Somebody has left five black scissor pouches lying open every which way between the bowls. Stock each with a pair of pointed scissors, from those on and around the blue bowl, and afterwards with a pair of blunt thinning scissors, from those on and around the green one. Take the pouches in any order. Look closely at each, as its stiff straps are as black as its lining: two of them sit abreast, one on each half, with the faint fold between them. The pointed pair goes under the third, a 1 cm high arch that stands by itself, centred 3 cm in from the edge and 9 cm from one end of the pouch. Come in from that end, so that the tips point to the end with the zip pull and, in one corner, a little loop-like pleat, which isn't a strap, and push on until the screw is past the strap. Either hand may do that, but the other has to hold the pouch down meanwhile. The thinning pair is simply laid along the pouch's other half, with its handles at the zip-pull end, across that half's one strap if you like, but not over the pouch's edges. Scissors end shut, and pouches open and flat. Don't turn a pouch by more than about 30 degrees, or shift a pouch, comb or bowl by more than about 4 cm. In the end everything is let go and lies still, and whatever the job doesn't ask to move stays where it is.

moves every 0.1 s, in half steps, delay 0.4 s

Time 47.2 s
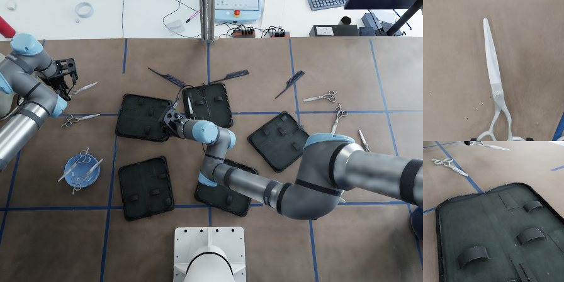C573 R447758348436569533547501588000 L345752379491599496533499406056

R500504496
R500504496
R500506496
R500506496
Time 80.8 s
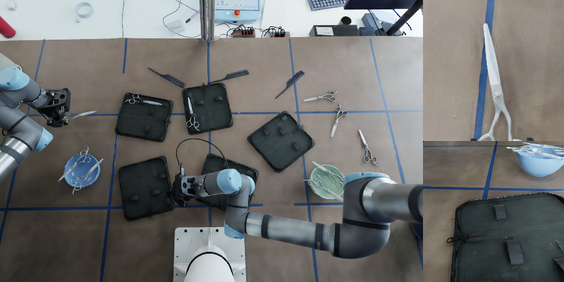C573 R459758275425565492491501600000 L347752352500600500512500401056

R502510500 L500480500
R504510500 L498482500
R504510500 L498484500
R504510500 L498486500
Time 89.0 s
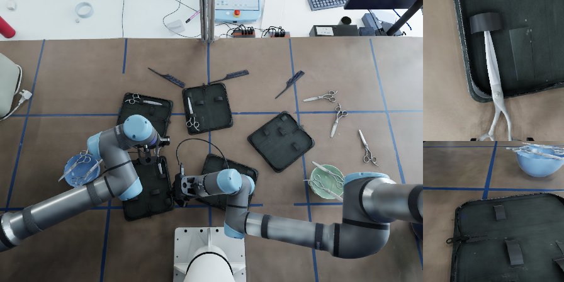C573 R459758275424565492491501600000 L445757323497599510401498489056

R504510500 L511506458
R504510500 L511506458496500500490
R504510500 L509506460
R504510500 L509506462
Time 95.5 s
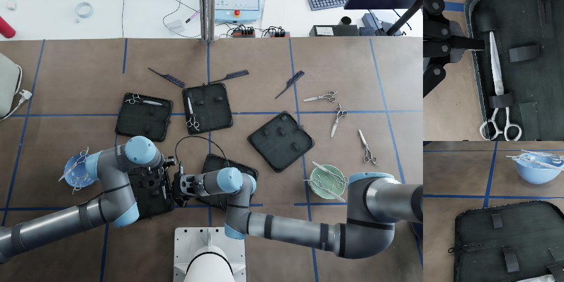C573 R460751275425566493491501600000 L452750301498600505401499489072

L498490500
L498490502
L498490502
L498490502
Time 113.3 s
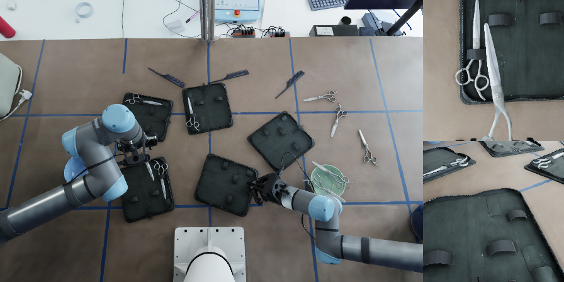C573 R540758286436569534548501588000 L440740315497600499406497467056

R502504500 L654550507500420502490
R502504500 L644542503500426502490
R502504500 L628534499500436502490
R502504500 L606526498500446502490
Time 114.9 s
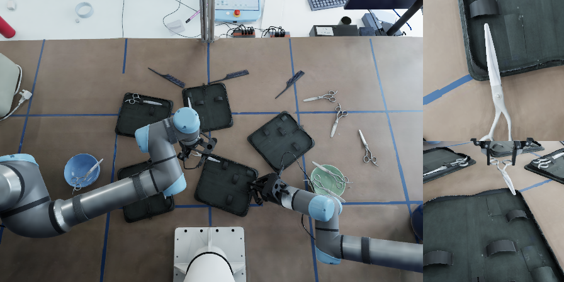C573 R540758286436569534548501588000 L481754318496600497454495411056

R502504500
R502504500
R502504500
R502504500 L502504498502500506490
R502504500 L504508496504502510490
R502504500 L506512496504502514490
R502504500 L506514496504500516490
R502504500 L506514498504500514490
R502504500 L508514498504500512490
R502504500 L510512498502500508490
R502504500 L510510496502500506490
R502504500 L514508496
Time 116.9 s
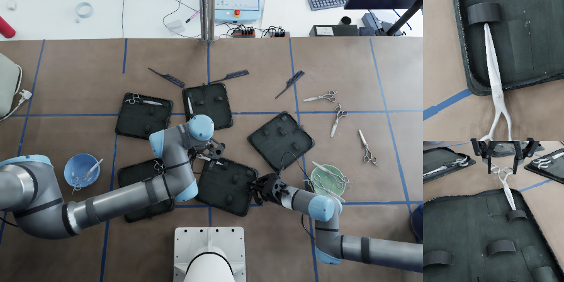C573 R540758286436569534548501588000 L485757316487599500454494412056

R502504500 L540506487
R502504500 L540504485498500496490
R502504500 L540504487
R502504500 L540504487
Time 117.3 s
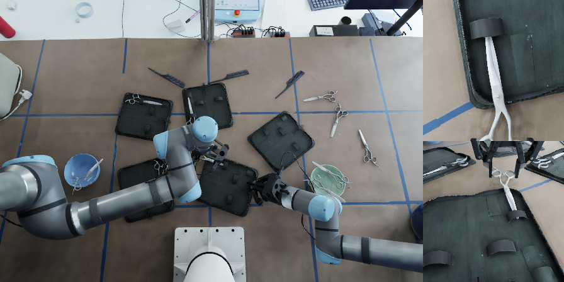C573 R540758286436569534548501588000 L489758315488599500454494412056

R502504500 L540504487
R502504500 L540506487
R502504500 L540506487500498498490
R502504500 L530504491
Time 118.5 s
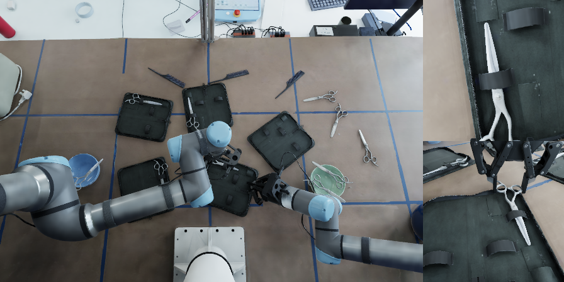C573 R540758286436569534548501588000 L501759311491600498454494411056

R502504500 L518500494
R502504500 L518500494
R502504500 L514500496
R502504500 L514500496
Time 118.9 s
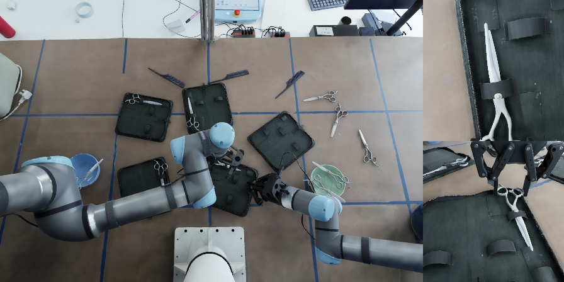C573 R540758286436569534548501588000 L503760310491600498454494411056

R502504500 L512500498500500498490
R502504500 L512500498
R502504500 L512500498
R502504500 L510500498
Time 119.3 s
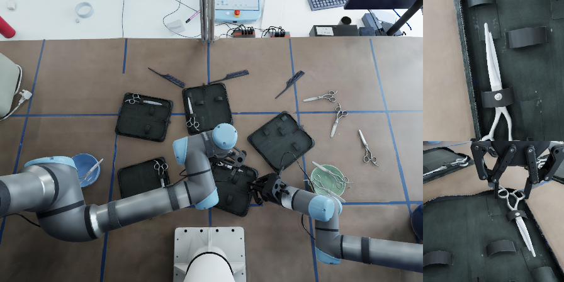C573 R540758286436569534548501588000 L505760310491600498454494411056

R502504500 L510500496
R502504500 L510500496
R502504500 L508500496
R502504500 L508500498
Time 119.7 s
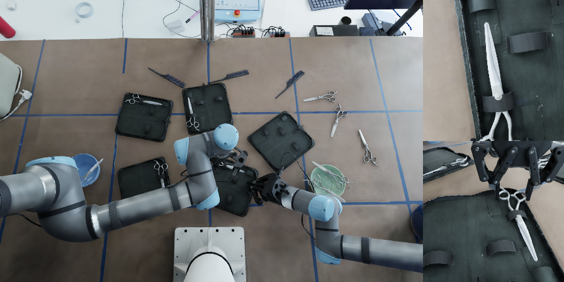C573 R540758286436569534548501588000 L506760309491600499454495411056

R502504500 L508500498
R502504500 L510500498
R502504500 L510500498
R502504500 L510500498
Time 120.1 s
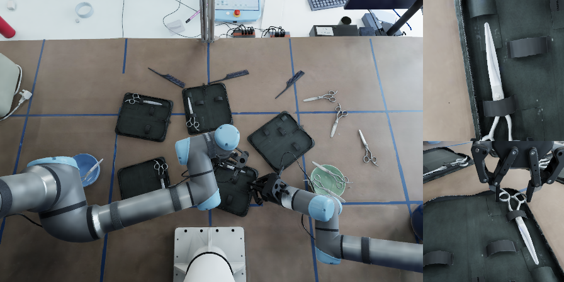C573 R540758286436569534548501588000 L507760309491600498454495411056

R502504500 L510500498
R502504500 L508500498
R502504500 L506500500
R502504500 L506500500
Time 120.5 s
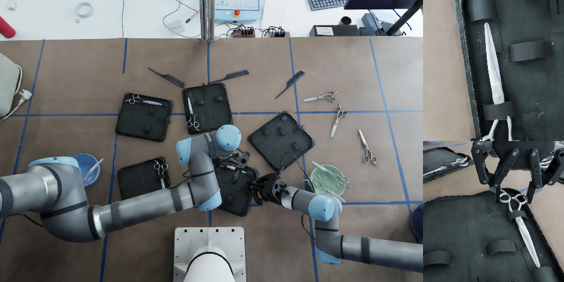C573 R540758286436569534548501588000 L508760308491600498454495411056

R502504500 L504500500
R502504500
R502504500
R502504500
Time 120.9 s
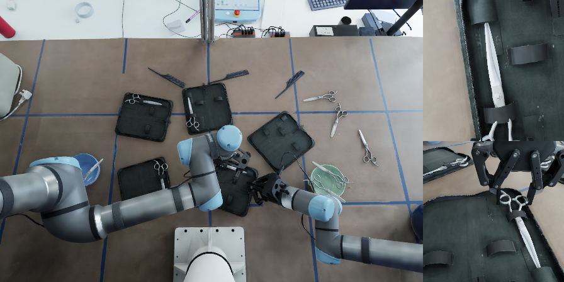C573 R540758286436569534548501588000 L509760308491600498454494411056

R502504500
R502504500
R502504500
R502504500
R502504500
R502504500
R502504500
R502504500 L500498500500500498514
R502504500 L500498500500500498511
R502504500 L500498500500500498511
R502504500 L500498500498500498511
R502494500 L494496500
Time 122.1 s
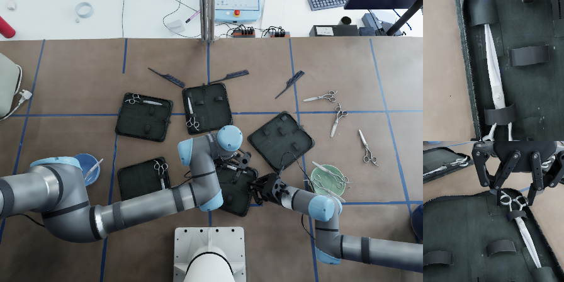C573 R540758286436569534548501588000 L509760308491600498454495411056

R502484500 L494492500
R502474500 L492482502
R502464500 L494474502
R502458500 L494466502
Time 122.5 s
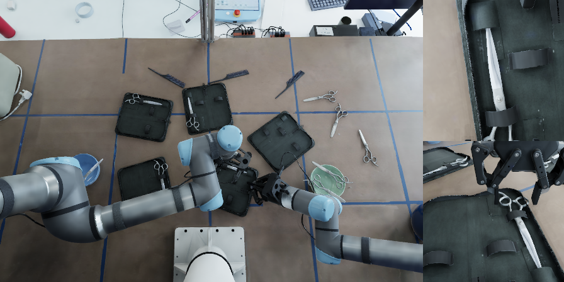C573 R540758286436569534548501588000 L510759308493600498454495412067

R502456502 L494462502
R502456502 L494470502
R502460502 L494478502
R502464502 L494488502
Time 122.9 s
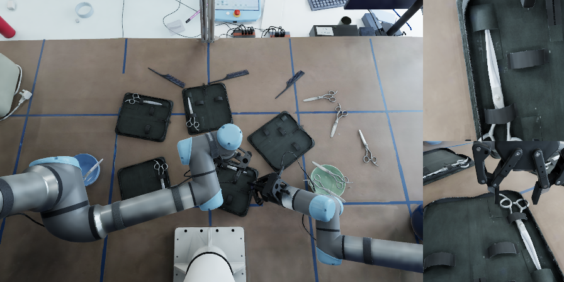C573 R540756286436570533547501588000 L510757308493600498454495412067

R502468502 L494496502
R502470504 L494498502
R502472504 L496500502
R502474504 L496502502
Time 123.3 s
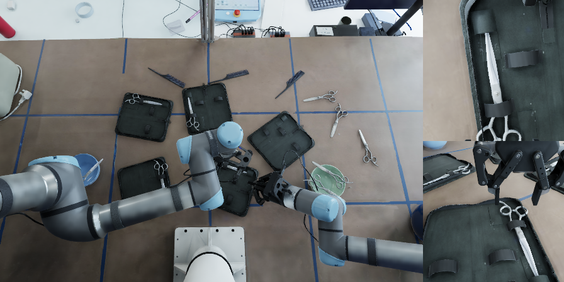C573 R540751286436570533548501588000 L510753308493600498454495412067

R502478502
R502480502
R502480502
R500482502
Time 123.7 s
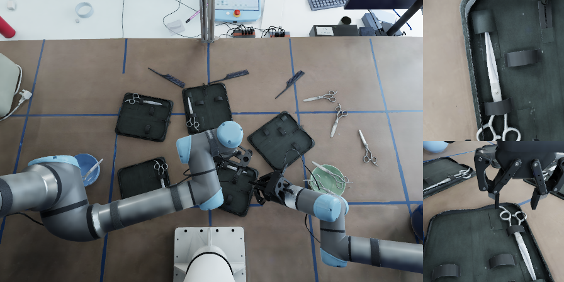C573 R540748286436570533548501588000 L510753308493600498454494411067

R500484502
R500484502
R502488504
R502488504
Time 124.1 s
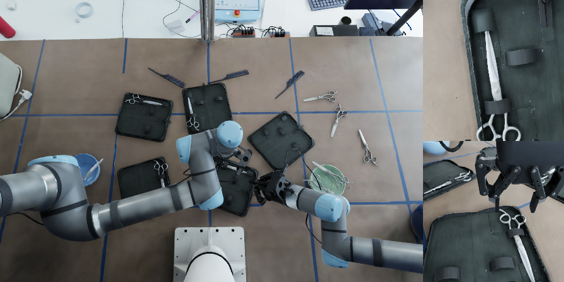C573 R540745286436570533548501588000 L510753308492600498454494411067

R502490504
R502490502
R502490502
R502490502
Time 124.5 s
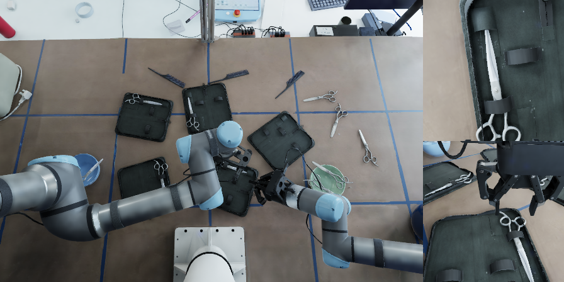C573 R540744286436570533548501588000 L509753308492600498454494411067

R502490502
R502488502
R502488502
R502488504
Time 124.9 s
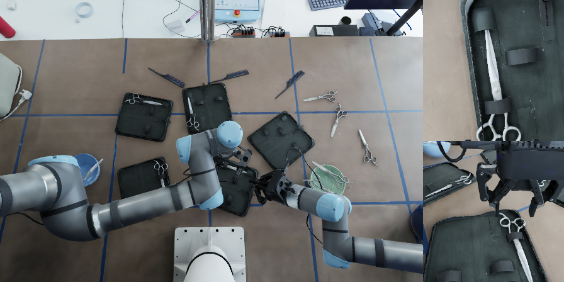C573 R540743286436570533548501588000 L509753308492600498454494411067

R502490504
R502490504
R502492502
R502494502
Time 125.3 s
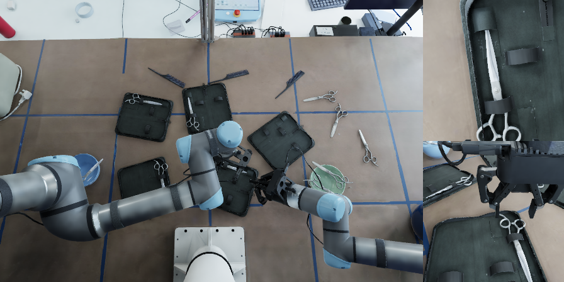C573 R540742286436570533548501588000 L509753308492600498454494411067

R502496502
hold
hold
hold
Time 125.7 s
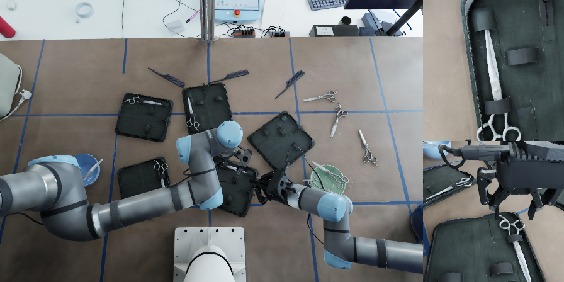C573 R540741286436570533548501588000 L509753308492600498454494411067

L488500498502498500500
L456502497502490498500
L408504494506480496500
L352502489506466494500
L300488484510454490500
L259468473510444486500
L303468476508454488500
L289446464508450488500
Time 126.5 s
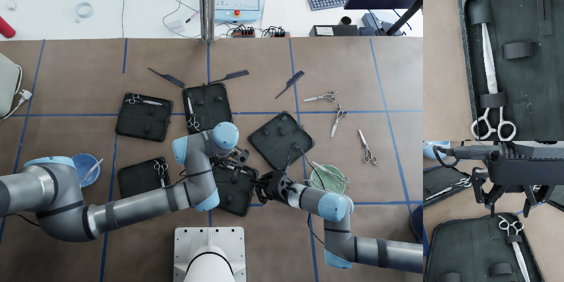C573 R540741286437570534548501588000 L505753308493600498457495410067

L285424454508448486500
L279402444508446486500
L287388438506446486500
L315388440506452486500
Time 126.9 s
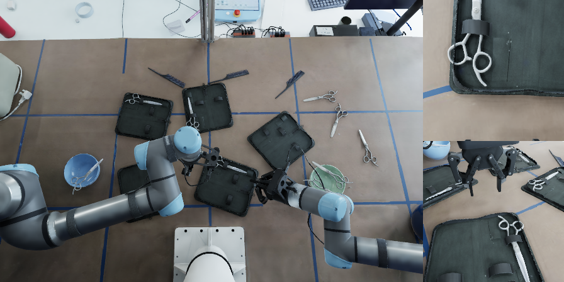C573 R540741286437570534548501588000 L478751305498600502478501403067

L361406451504462488500
L409434466502474492500
L448458481502486496500
L474478491500492498500
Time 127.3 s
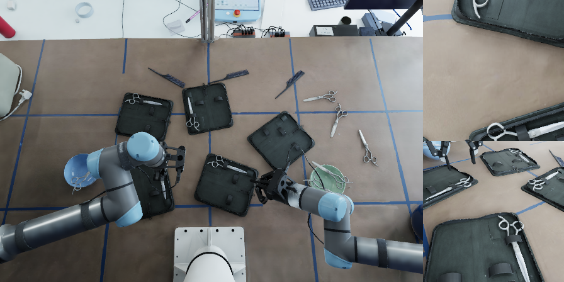C573 R540741286437570534548501588000 L452740298503600505500505400067

L488488496
L494494498
L496498500
hold
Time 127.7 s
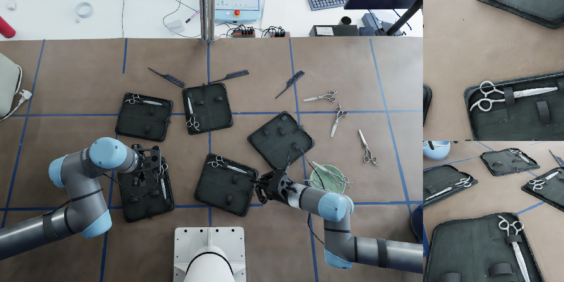C573 R540741286437570534548501588000 L442732294506600506510506401067

hold
hold
hold
hold
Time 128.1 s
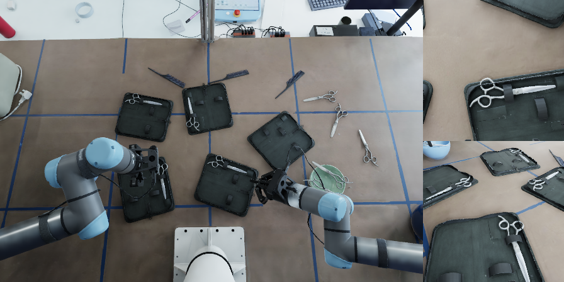C573 R540741286437570534548501588000 L441731294506600506511505401067

L494504500
L476512500502494498500
L448522501502486496500
L412534500502478494500
L376542497504468490500
L344546489504462488500
L316542482504456486500
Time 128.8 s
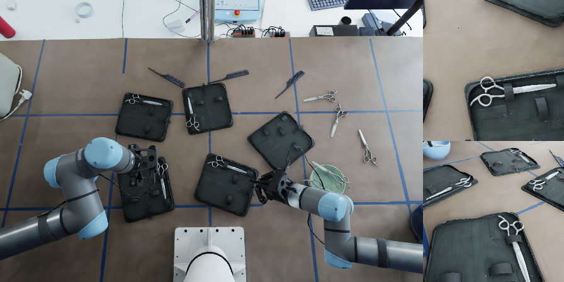C573 R540741286437570534548501588000 L440732294506600506512505401067

L293534470502452484500
L279520460502448482500
L275504451502448482500
L279490442502450482500
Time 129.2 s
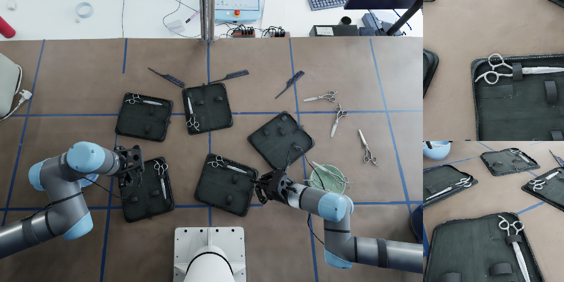C573 R540741286437570534548501588000 L427736294509599508523506403067

L293476436500454484500
L317468438500458486500
L349466443500466488500
L389470454500474490500
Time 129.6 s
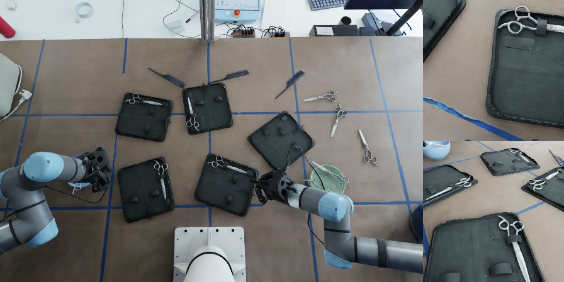C573 R540741286437570534548501588000 L398739289515598512546504411067

L427480469500484494500
L458488481500490496500
L478494490
L490498494
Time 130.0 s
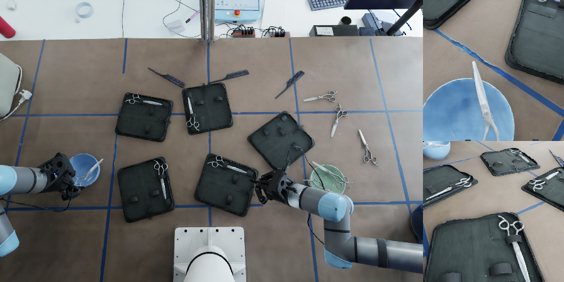C573 R540741286437570534548501588000 L377736282518597515560501420067

L496498498
hold
hold
hold
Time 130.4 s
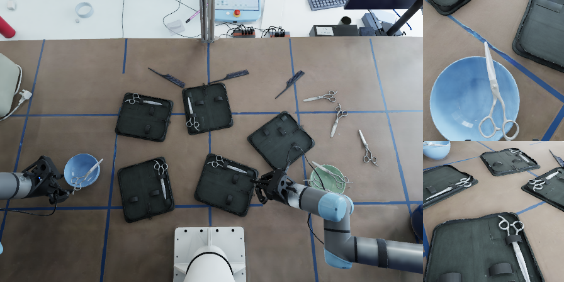C573 R540741286437570534548501588000 L372734280519597516563500422067

hold
R504504504498504500500
R516512518496514498500
R537526535492532494500
R561540557492550490500
R586550574492568490500
R606552588494582490500
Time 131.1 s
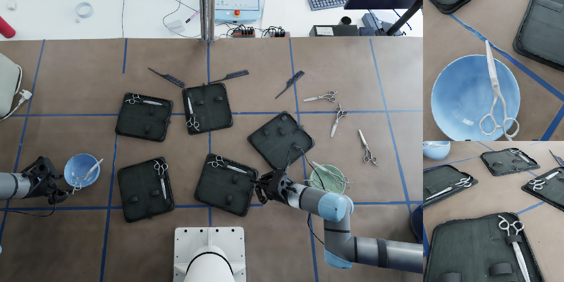C573 R540741286437570534548502588000 L372734280519597516563500423067

R622548596498590494500
R630540595502592496500
R630528591508588500500
R622518582512580502500
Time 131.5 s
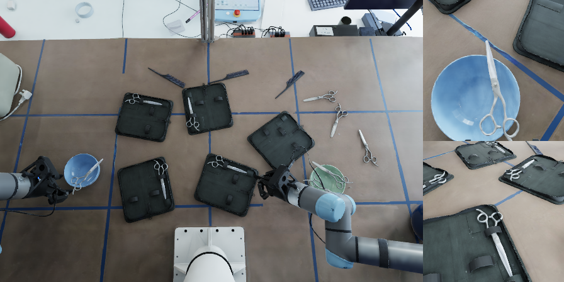C573 R548746294448573544566502575000 L372734280519597516563500423067

R603508568514568504500
R579502550512550504500
R551500533510532502500
R530498519506518502500
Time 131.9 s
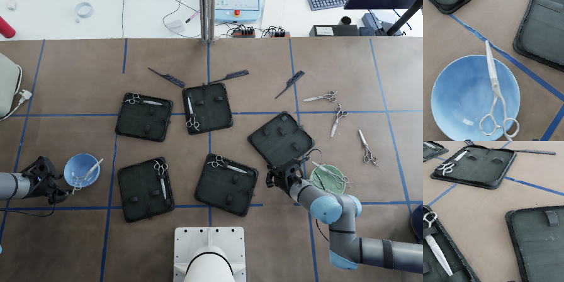C573 R561750304466574558587501549000 L372734280519597516563500423067

R516498510504510500500
R508500504
hold
hold
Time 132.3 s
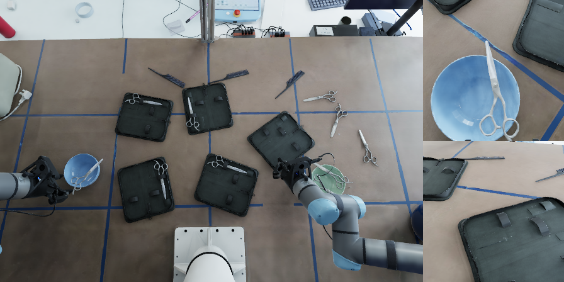C573 R572751311481570569596500526000 L372734280519597516563500423067

hold
hold
hold
L506526506498500498500
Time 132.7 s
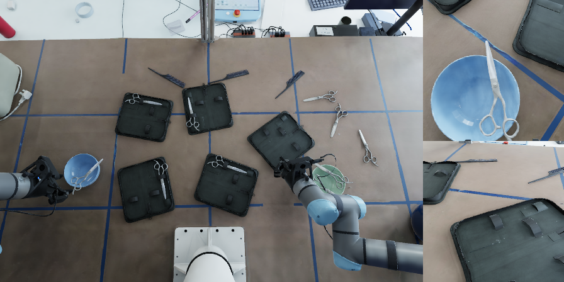C573 R573751311483570570597500524000 L372734280519597516563500423067

L522570520494498496500
L531592525492498494500
L528580523494498494500
L520558516496498496500
L512534510
L506518504
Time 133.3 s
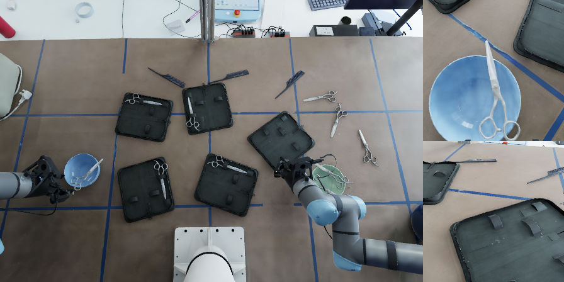C573 R573751311483570570597500524000 L373737281520597515564499423067

L504508502
L502504500
hold
hold
